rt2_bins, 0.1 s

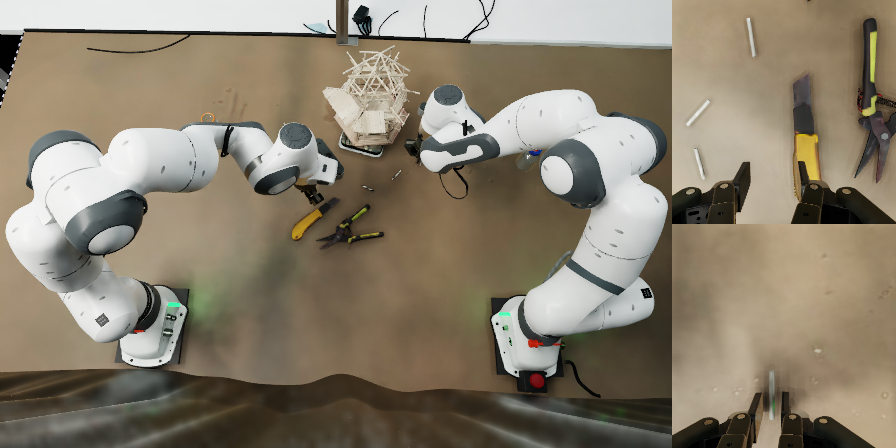R 500 -256 14, 0 0 -100, -27 -96 0, 20. L 337 95 94, 0 0 -100, -80 -60 0, 44. Camera -149 -15 1273, 32 2 -95, 3 -100 -1

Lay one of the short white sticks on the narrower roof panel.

0 128 128 128 128 128 128 255 135 131 127 127 128 114 198
